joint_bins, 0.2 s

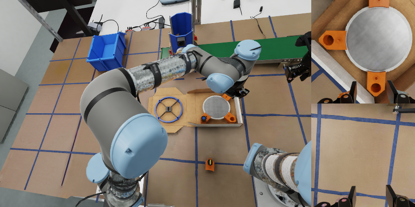R joints 65 -99 121 -112 -88 -31, 417 -416 178, 0 0 -100, 12 -99 0, 47. L joints -133 -120 -89 -61 91 178, 392 -169 97, -2 2 -100, 66 75 0, 47. Camera -2 2 859, 40 24 -89, 9 -97 -22

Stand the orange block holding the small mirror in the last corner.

128 128 128 128 128 128 136 115 144 105 136 129 95 138
